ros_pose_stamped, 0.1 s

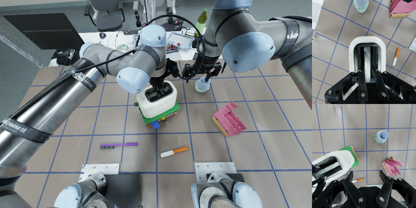R 498 -215 373, -1 -1 -100, -1 -100 1, 88. L 480 -22 309, 1 0 -100, -90 -44 -1, 29. Camera 181 -34 810, 42 3 -91, -2 -100 -5
right_pose: {position: {x: 0.4978, y: -0.2154, z: 0.3729}, orientation: {x: 1.000, y: -0.005, z: -0.004, w: 0.005}}
right_gripper: {position: 0.0875}
left_pose: {position: {x: 0.4796, y: -0.0221, z: 0.3090}, orientation: {x: -0.847, y: 0.531, z: -0.002, w: 0.003}}
left_gripper: {position: 0.0292}

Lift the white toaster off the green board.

left_pose: {position: {x: 0.4786, y: -0.0212, z: 0.2999}, orientation: {x: -0.848, y: 0.530, z: 0.000, w: 0.003}}
left_gripper: {position: 0.0294}
